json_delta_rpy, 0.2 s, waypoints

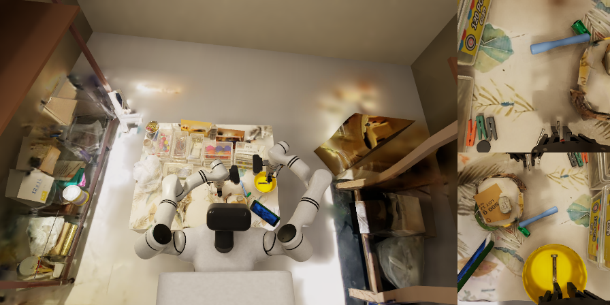R 378 -230 102, 0 0 -100, 100 0 0, 17. L 325 30 19, 0 0 -100, -99 -14 0, 14. Camera -122 6 1365, 46 -2 -89, 0 -100 2

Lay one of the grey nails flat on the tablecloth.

{"right": {"position": {"x": 0.0, "y": -0.1, "z": -0.1}, "rotation": {"roll": 0.5, "pitch": -0.1, "yaw": -0.1}, "grip": 0.28}, "left": {"position": {"x": 0.3, "y": -0.1, "z": -6.0}, "rotation": {"roll": 0.0, "pitch": 0.1, "yaw": -0.4}, "grip": 0.20}}
